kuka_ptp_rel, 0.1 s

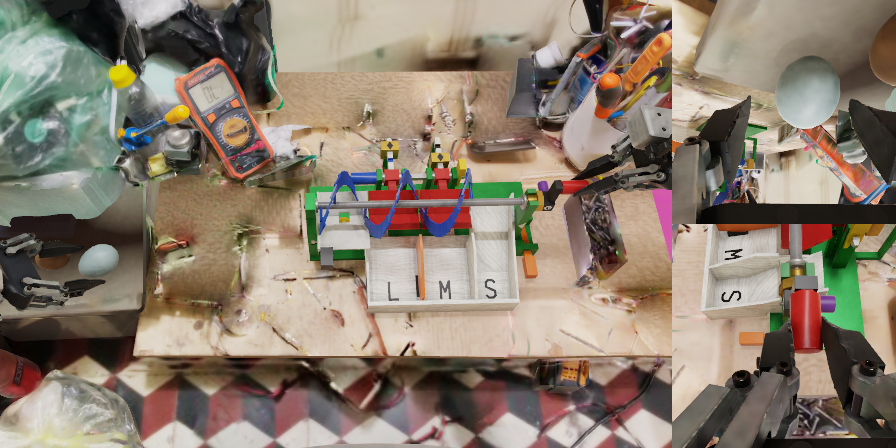R joints 7 34 -62 62 36 14 -65, 493 -270 167, -1 64 -76, 100 3 1, 18. L joints -22 -21 116 -73 109 28 -28, 409 402 84, 42 -57 -70, 80 60 -1, 62. Camera 103 46 844, 44 1 -90, 1 -100 -1

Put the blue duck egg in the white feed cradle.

R: GRIP(0.0)
L: PTP_REL {A1 0.33, A2 -0.41, A3 -0.14, A4 0.29, A5 -0.10, A6 0.04, A7 0.12}
L: GRIP(62.8)
